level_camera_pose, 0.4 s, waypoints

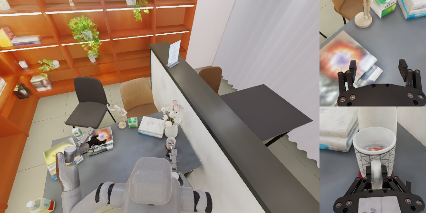R 132 1076 472, 1 28 96, 100 0 -1, 16. L -419 944 492, 34 59 74, 90 2 -43, 70. Camera 1176, 2 75 66, 100 -3 0
R533769368501528596600500499016 L395736373534559574590502457070

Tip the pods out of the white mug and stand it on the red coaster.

R533768368501527596600500499000
